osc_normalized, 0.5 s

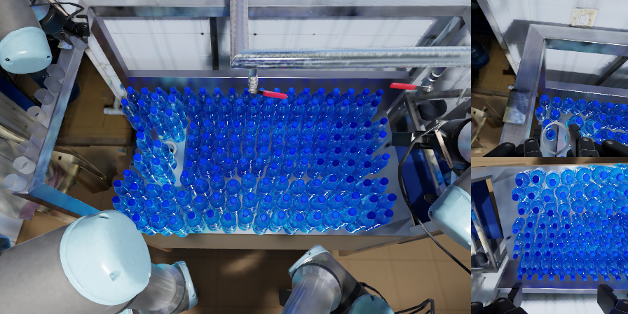R 370 -379 518, 48 -3 -88, 3 100 -2, 88. L 647 422 533, 43 6 -90, 14 -99 0, 35. Camera 82 2 1064, 41 1 -91, 1 -100 -1

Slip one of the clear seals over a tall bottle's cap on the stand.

[0.000, 0.000, 0.000, 0.000, 0.000, 0.000, -1.00, 0.176, -0.412, -0.745, -0.002, 0.003, 0.314, 1.00]
